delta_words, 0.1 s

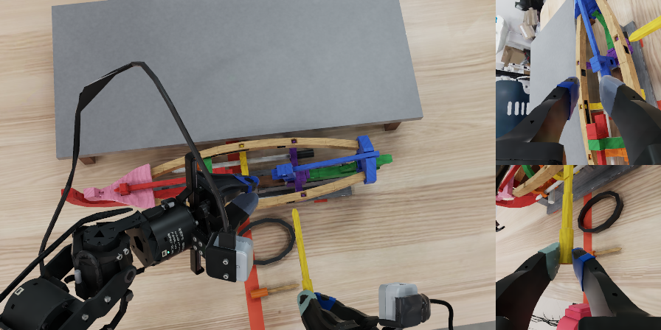R 75 719 26, -56 47 68, 71 70 11, 11. L 6 672 151, 77 43 47, -2 76 -65, 18. Camera 824, 0 97 26, 100 0 0

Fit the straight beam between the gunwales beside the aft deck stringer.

R left 2 down 10 away 2 cw 1 close 11 L right 6 up 2 away 7 tipnear 5 ccw 1 tipleft 1 open 1
